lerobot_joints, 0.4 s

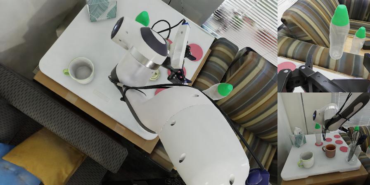R joints 9 57 2 -73 -54 92 -43, 658 -92 174, -20 -85 -48, -97 24 -2, 87. Camera 456 216 852, 17 -15 -97, -2 -99 14
{"j1.pos": 9.1, "j2.pos": 57.2, "j3.pos": 2.1, "j4.pos": -72.9, "j5.pos": -54.3, "j6.pos": 92.1, "j7.pos": -43.4, "grip.pos": 100}

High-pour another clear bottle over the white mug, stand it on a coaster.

{"j1.pos": 3.4, "j2.pos": 58.1, "j3.pos": 2.2, "j4.pos": -70.9, "j5.pos": -49.0, "j6.pos": 92.0, "j7.pos": -43.3, "grip.pos": 100}
